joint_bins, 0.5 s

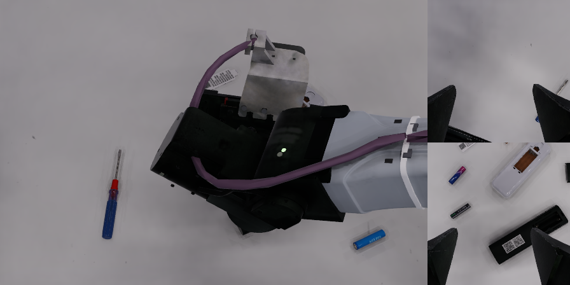R joints 68 90 60 -37 52 67, 229 -43 118, 82 -7 -57, -14 -99 -7, 91. L joints -2 58 55 -50 -14 -28, 248 328 175, 58 24 -78, 49 -87 9, 91. Camera -124 7 696, 53 -1 -85, -2 -100 0

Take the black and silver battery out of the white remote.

88 87 114 111 79 100 255 128 128 128 128 128 128 254
